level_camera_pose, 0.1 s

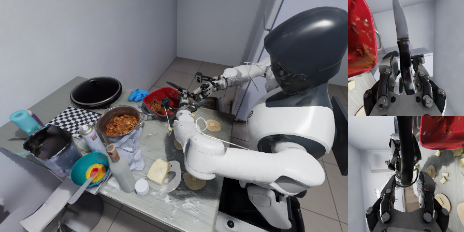R 119 581 730, -88 21 -42, 14 97 18, 51. L 54 579 764, 1 -8 100, 15 -99 -8, 31. Camera 1045, 0 71 70, 100 0 0
R530645433412521458514597518051 L513645441501492600515401492031

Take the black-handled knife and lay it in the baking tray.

R528645432412521458514597518050 L513645441501492600515401492000
